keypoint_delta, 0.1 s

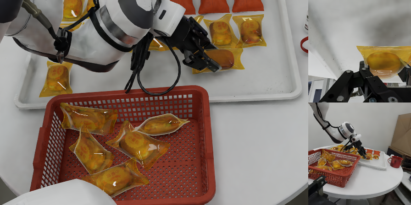R 46 811 794, 66 75 -3, 5 0 100, 49. Camera 855, -9 76 64, 99 12 0

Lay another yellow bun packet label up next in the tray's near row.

R495475500503498542499498461
